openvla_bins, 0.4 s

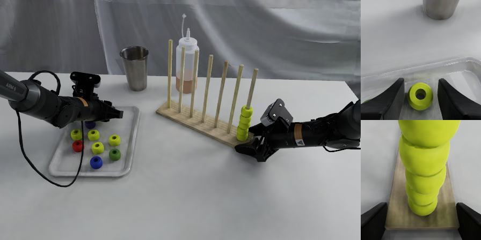R 174 51 698, -70 13 70, 54 -54 65, 71. L -215 -31 755, 19 -4 98, 97 17 -18, 37. Camera 513, 2 -74 -67

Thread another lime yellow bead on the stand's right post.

128 128 128 128 128 128 160 128 127 127 128 129 127 97
